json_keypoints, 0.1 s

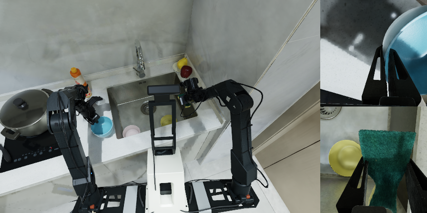R 454 -155 257, 53 16 -84, 29 -96 0, 39. L 313 347 298, 1 -16 -99, -68 -72 11, 4. Camera -157 27 1131, 54 -3 -84, -6 -100 0
{"right": {"points": [390.5, -174.3, 357.6, 445.3, -126.9, 257.4, 462.2, -183.5, 257.3]}, "left": {"points": [311.3, 365.7, 416.3, 304.6, 337.9, 299.1, 321.3, 355.6, 296.5]}}

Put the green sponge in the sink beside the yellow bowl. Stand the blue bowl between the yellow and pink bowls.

{"right": {"points": [427.3, -129.2, 312.0, 485.9, -100.2, 210.9, 492.0, -119.2, 210.9]}, "left": {"points": [338.2, 301.1, 410.2, 334.0, 273.8, 293.0, 348.2, 287.8, 291.0]}}
